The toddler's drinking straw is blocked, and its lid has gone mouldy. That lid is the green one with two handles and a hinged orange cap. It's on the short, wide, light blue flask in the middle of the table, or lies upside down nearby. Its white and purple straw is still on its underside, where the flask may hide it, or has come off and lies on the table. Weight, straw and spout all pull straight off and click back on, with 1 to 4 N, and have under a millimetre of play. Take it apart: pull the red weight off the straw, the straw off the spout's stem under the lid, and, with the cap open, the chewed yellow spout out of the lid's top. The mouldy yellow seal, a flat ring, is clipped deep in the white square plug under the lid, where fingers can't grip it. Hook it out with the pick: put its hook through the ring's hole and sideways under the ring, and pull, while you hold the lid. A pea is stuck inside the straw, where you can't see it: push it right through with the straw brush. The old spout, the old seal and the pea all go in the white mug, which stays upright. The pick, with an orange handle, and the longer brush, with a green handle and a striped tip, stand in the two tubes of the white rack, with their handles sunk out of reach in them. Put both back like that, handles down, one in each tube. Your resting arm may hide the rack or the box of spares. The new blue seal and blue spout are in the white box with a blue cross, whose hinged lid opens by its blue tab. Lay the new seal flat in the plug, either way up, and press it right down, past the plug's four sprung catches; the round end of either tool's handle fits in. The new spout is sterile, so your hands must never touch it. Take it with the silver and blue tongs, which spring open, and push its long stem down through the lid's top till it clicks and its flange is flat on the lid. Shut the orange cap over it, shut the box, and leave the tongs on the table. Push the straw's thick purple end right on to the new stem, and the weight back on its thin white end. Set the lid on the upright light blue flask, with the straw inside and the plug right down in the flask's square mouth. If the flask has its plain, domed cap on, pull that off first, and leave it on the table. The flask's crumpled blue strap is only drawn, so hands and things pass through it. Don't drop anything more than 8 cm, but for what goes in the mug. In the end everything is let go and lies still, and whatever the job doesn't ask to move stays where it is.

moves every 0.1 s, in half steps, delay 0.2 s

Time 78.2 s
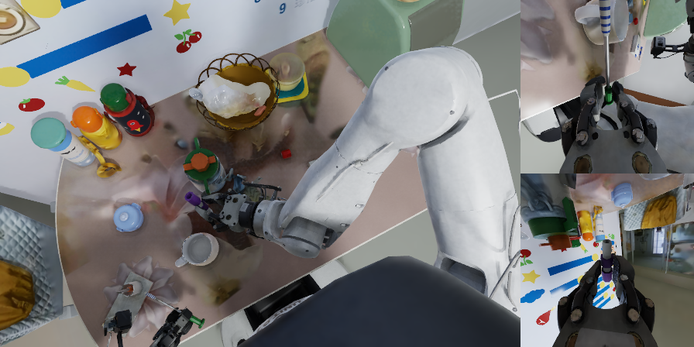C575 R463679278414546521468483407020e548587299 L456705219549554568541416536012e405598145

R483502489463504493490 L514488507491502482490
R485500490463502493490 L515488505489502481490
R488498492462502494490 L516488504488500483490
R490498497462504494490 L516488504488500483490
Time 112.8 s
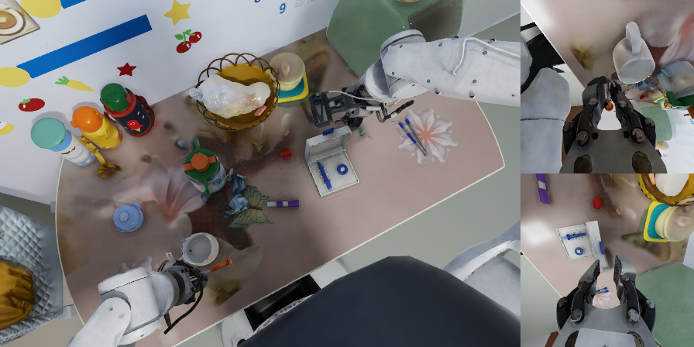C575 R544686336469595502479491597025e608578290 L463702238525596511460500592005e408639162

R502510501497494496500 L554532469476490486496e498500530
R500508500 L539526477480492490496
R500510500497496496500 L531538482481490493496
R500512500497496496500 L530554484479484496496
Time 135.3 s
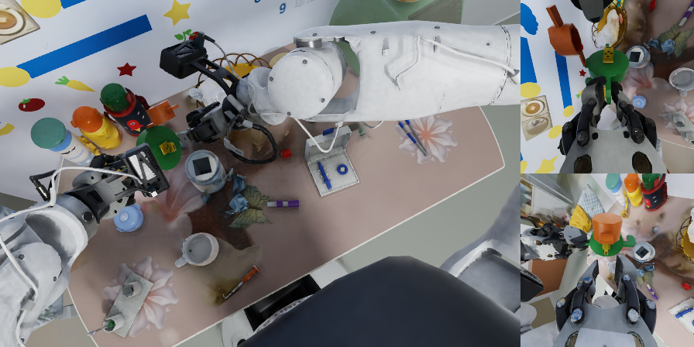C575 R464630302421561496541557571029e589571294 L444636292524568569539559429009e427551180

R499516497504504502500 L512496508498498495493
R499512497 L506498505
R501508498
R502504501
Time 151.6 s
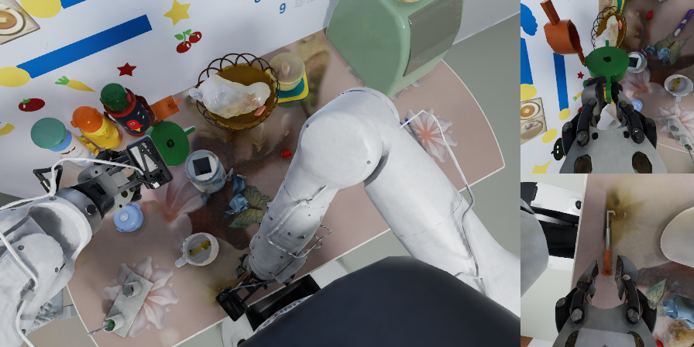C575 R489724236472592472431501572031e527598289 L446636294526568568542555428009e427551181

R496516496e504526509
R496512496
R493510496
R493512496
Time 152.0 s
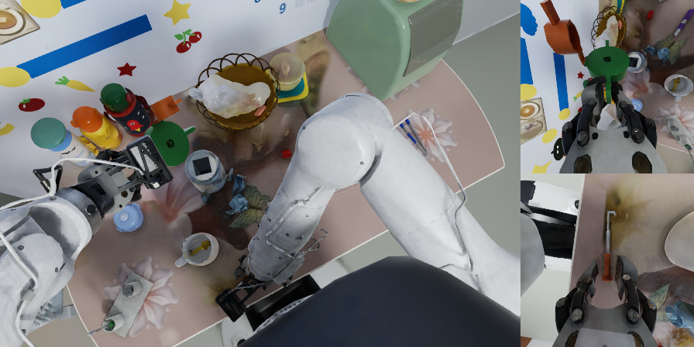C575 R488727236472592472430501572031e527602290 L446636294526568568542555428009e427551181

R496510496
R499504497500502500469
R500500500500502500469
R500500500500500500482
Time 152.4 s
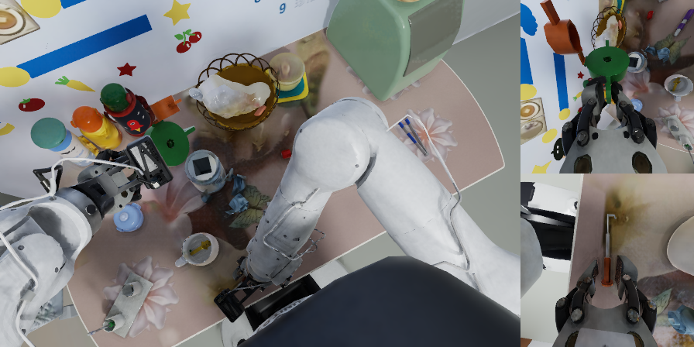C575 R487729235472592472431501572025e526604290 L446636294526568568542555428009e427551181

R500500500500500500489
R500500500500500500489
R500500500500500500489
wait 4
R500474500498502499490 L501502498498498499493
R499448502497504496490 L500502496499496497493
R494442508489512495490 L500506491494488490493
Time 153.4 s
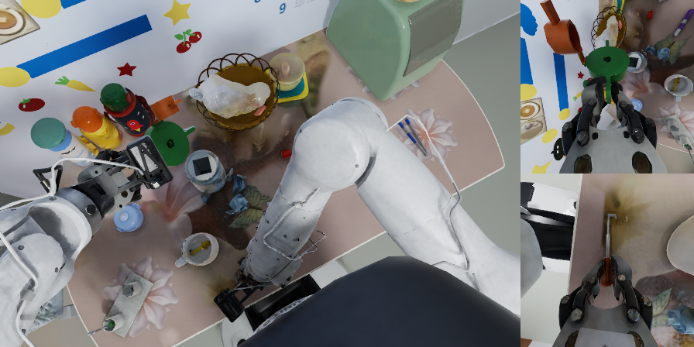C575 R487728235472592472431501573011e527603290 L446636294526568568543555428009e427551181

R491450513484518492490 L497510487491480482493
R493458519481524488490 L499512484488478478493
R491460518479528487490 L498516481487476478493
R489464521477528488490e554502534 L499516479486476475493
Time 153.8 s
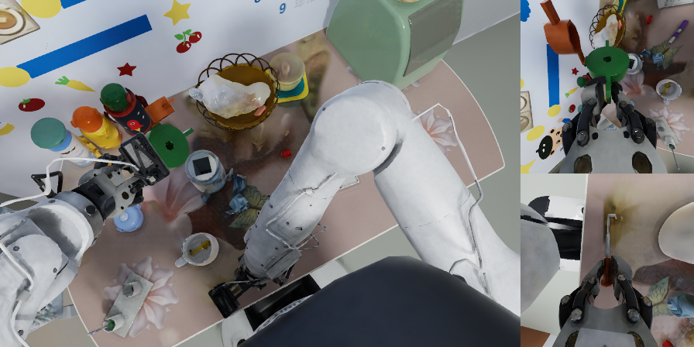C575 R488718236475591466439512578011e533598294 L446638292525570567555547431009e426552180

R489464521476528490490e555506532 L499516479486474475493
R490464520476530490490 L498516481486474475493
R492464516474528489490 L498516481488476476493e479516487
R490464520473528491490 L497516480488476476493e476520486
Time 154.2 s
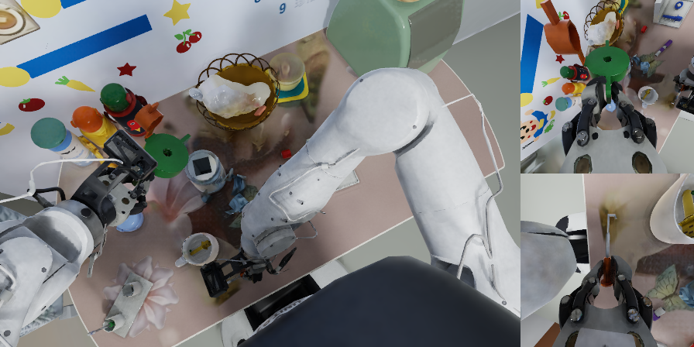C575 R487711239476587456457531585011e543597300 L445641288525572565574529439009e425553179

R491464522474528494490 L501518480487476473493
R494466521474526494490 L500516482486476475493
R494466521474526494490 L498518481486476475493
R491466522472526493490 L498518481486476475493
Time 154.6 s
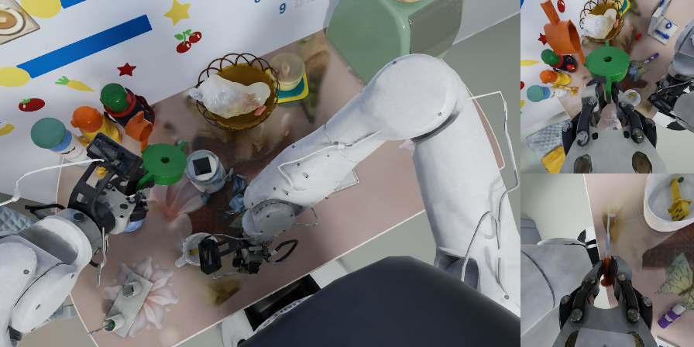C575 R486704242472579445476550583011e552598303 L445644284527573562587509452009e422555176

R494466521471526494490 L497520479484476474493
R493466523471526494490 L497520480484476474493e479522487
R495466522471526494490 L497520480485476472493e476524486
R494466521471524496490 L500518482487476473493
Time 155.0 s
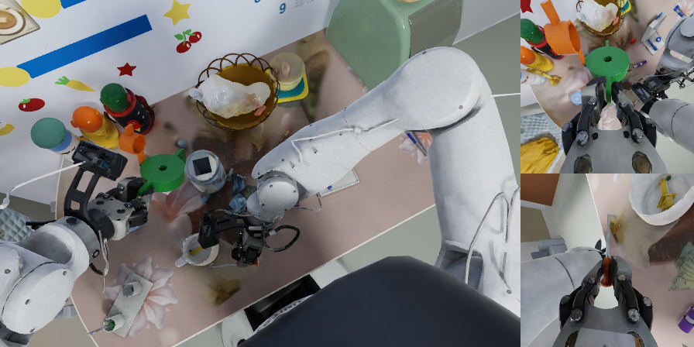C575 R485697246465568435494567574011e561600306 L444648280530575559594487468009e419557175

R494466521468524497490e547524508 L498520481486476475493
R495468522468524497490e546526506 L499520479484476474493
R495468522470522498490 L497520480484476474493
R497480514483512498490 L497512487492486485493
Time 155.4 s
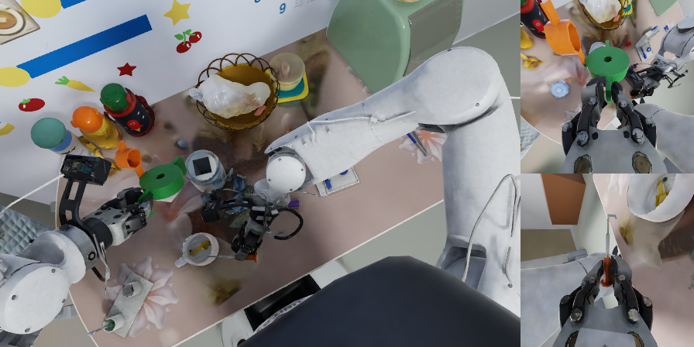C575 R485690250456554428508582557011e569603308 L444652276534575557594467488009e416561173

R495484513485512499490 L498512490491488487493e487518491
R494478512480514499490 L501512489490486484493
R496482516480512499490 L500510491491486482493
R497488510487506500490 L499506493496492489493
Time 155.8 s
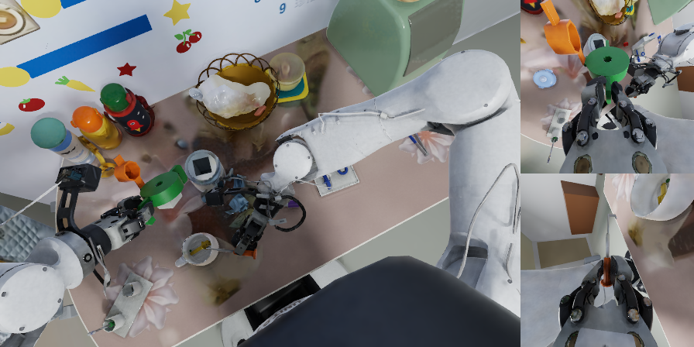C575 R484686253449543426514589542011e574606308 L444655273537575555589455502009e414564171

R498492508489506499490 L496506494496494494493
R496488507489508499490 L499506493494492490493
R497488510487508500490 L501508494492490489493
R497486510487508500490 L498508495494490490493
